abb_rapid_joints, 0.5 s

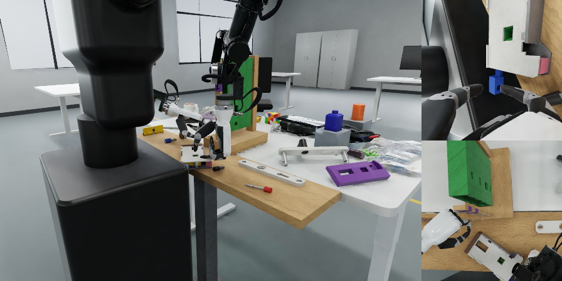R joints 89 -12 -46 100 18 -15 -23, 188 -109 62, -61 52 -60, 54 -29 -79, 22, tips -3 115 203, -4 158 209, -13 120 143, -34 125 145, -52 130 146. L joints -12 26 -28 -88 122 12 4, 294 59 51, -5 -60 -80, 85 -44 28, 0, tips 11 126 202, 12 147 204, 20 120 144, 41 126 145, 59 131 145. Camera -231 -769 348, 55 78 -30, 81 -58 -1
T_ROB_R: MoveAbsJ [88.8,-11.9,-46.2,99.9,18.1,-15.4,-23.3], vmax, fine, tool0;
T_ROB_R: g_MoveTo 22.2;
T_ROB_R: Set_thumb [-3.0,114.6,203.4];
T_ROB_R: Set_index [-3.9,157.6,209.2];
T_ROB_R: Set_middle [-12.7,120.2,143.3];
T_ROB_R: Set_ring [-33.8,124.7,144.7];
T_ROB_R: Set_little [-51.8,130.4,146.1];
T_ROB_L: MoveAbsJ [-12.1,26.1,-28.5,-87.7,122.2,11.7,3.9], vmax, fine, tool0;
T_ROB_L: g_MoveTo 0.0;
T_ROB_L: Set_thumb [10.6,125.8,201.6];
T_ROB_L: Set_index [11.7,147.3,204.5];
T_ROB_L: Set_middle [20.2,119.6,144.0];
T_ROB_L: Set_ring [40.6,125.6,145.0];
T_ROB_L: Set_little [58.5,130.8,145.5];

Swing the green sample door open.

T_ROB_R: MoveAbsJ [92.7,-8.5,-50.0,92.3,9.3,-3.2,-26.2], vmax, fine, tool0;
T_ROB_R: g_MoveTo 25.7;
T_ROB_R: Set_thumb [-3.0,115.2,203.3];
T_ROB_R: Set_index [-3.9,156.9,208.9];
T_ROB_L: MoveAbsJ [-14.5,23.0,-35.0,-81.1,111.0,13.7,-2.1], vmax, fine, tool0;
T_ROB_L: Set_index [11.7,147.2,204.4];
